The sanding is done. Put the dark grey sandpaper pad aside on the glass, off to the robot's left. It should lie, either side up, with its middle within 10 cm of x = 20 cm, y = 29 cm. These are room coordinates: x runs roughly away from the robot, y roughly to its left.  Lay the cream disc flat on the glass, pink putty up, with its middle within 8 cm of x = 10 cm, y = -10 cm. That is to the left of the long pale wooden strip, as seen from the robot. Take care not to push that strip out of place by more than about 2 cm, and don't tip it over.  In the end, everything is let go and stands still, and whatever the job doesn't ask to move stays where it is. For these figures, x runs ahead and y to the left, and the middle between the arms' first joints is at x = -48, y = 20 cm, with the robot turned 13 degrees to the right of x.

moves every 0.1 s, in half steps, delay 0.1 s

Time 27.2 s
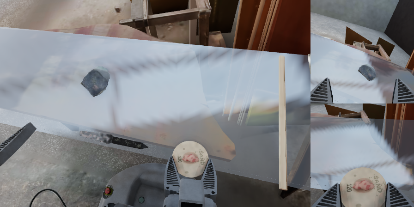C561 R505633281508562578599500490085e519581135 L409596294519537591595469493119e388551132

R496504499
R498504499
R495504497
R496504499
R498504499
R498504499
R496504499
R496504499
R498492499
R498482499
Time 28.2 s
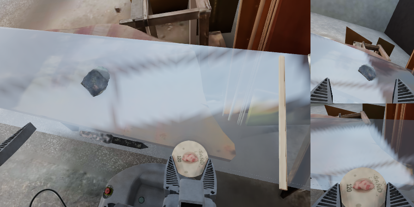C561 R505633281508562578599500490085e519582136 L409596294519537591595469493119e388551132

R508464517
R516450533
R528456563
R537472584
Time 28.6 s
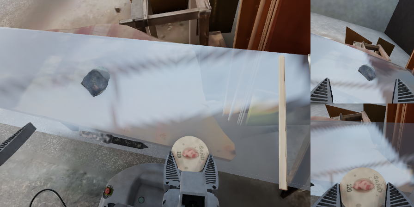C561 R506627285507563577600501490085e517585142 L409596294519537591595469493119e388551132

R549486607500500498490
R551490624
R553486631
R555488631e543504627
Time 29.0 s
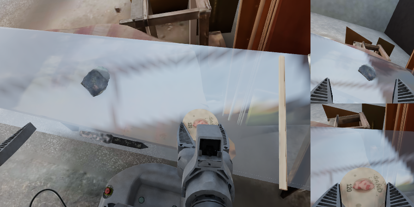C561 R515626305507564576600500491084e518592165 L409596294519537591595469493119e388551132

R549498618e551492607
R549504607504498499490
R535512584
R535516568
